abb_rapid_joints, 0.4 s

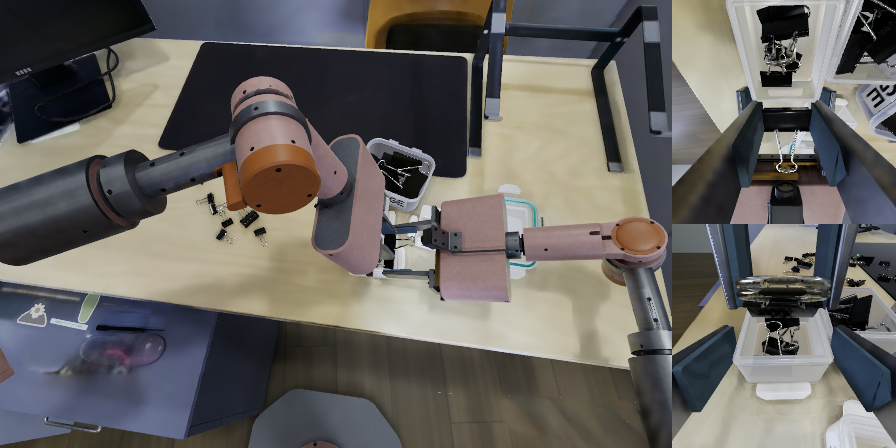R joints 124 -80 -99 -52 78 87 -94, 480 -126 45, 0 90 -44, 100 0 1, 64. L joints -134 -108 156 -61 -42 74 -156, 480 -111 81, 0 -39 -92, 100 1 0, 31. Camera 293 -95 569, 39 11 -91, 13 -99 -6
T_ROB_R: MoveAbsJ [123.7,-80.0,-98.7,-52.0,77.6,86.9,-94.4], vmax, fine, tool0;
T_ROB_R: g_MoveTo 64.1;
T_ROB_L: MoveAbsJ [-133.8,-108.3,156.3,-60.8,-42.4,74.1,-155.6], vmax, fine, tool0;
T_ROB_L: g_MoveTo 31.1;

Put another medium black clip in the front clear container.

T_ROB_R: MoveAbsJ [123.6,-79.9,-98.8,-52.0,77.5,86.9,-94.5], vmax, fine, tool0;
T_ROB_R: g_MoveTo 59.3;
T_ROB_L: MoveAbsJ [-132.8,-108.3,157.7,-58.1,-42.5,71.1,-154.3], vmax, fine, tool0;
T_ROB_L: g_MoveTo 26.1;
